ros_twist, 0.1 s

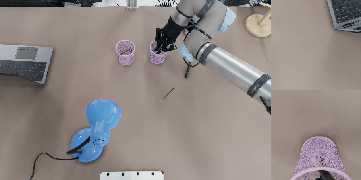R 648 -133 82, -21 37 -91, -87 -49 1, 16. L 415 810 227, 0 9 -100, -33 -94 -8, 87. Camera 188 -15 796, 34 -1 -94, -1 -100 1

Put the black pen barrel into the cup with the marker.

right_twist: {linear: {x: 0.000, y: 0.001, z: 0.059}, angular: {x: 0.00, y: 0.00, z: 0.00}}
right_gripper: {position: 0.016}
left_twist: {linear: {x: 0.000, y: 0.000, z: 0.000}, angular: {x: 0.00, y: 0.00, z: 0.00}}
left_gripper: {position: 0.088}
